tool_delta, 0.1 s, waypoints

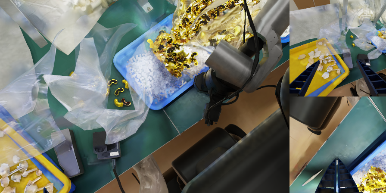R 202 876 196, 0 100 0, -97 0 25, 3. L -267 654 -99, -22 57 79, 96 -2 28, 102. Camera 895, 0 98 20, 100 0 0

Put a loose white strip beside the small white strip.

R500500505500501501513
